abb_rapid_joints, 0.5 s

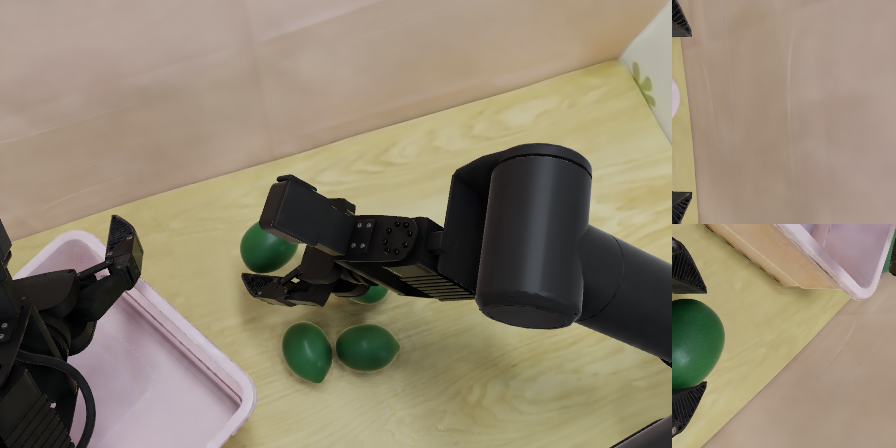R joints -20 -24 39 -128 -34 74 -7, 426 34 114, 50 51 -70, 77 -63 9, 68. L joints -1 19 7 -141 53 80 27, 480 213 208, 82 -14 -56, -16 -99 2, 108. Camera 164 54 825, 33 -13 -93, -38 -93 0
T_ROB_R: MoveAbsJ [-19.9,-24.4,38.9,-127.8,-34.4,74.4,-7.2], vmax, fine, tool0;
T_ROB_R: g_MoveTo 68.3;
T_ROB_L: MoveAbsJ [-1.4,19.4,7.3,-141.1,52.6,80.4,27.2], vmax, fine, tool0;
T_ROB_L: g_MoveTo 108.0;

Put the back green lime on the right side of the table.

T_ROB_R: MoveAbsJ [5.0,-27.2,13.4,-141.6,-41.9,75.5,-22.7], vmax, fine, tool0;
T_ROB_R: g_MoveTo 39.5;
